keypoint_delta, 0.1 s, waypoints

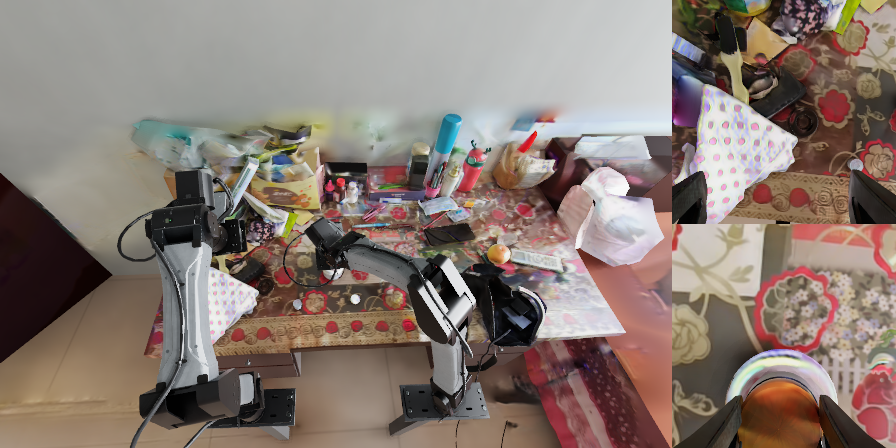R 7 800 504, -6 86 51, 99 -1 14, 37. L -239 575 399, -9 87 48, 98 0 18, 71. Camera 887, 2 78 62, 100 -2 0

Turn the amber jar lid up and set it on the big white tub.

R501501500469499497528500504 L499500501505500500497502498
